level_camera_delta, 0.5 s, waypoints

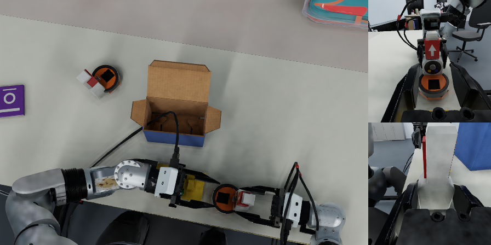R 120 859 52, -96 17 21, 21 2 98, 42. L 55 822 64, 98 5 -21, -21 3 -98, 38. Camera 899, 0 97 25, 100 0 0

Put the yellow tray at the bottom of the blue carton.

R500504497496499500486 L480484488530527518516
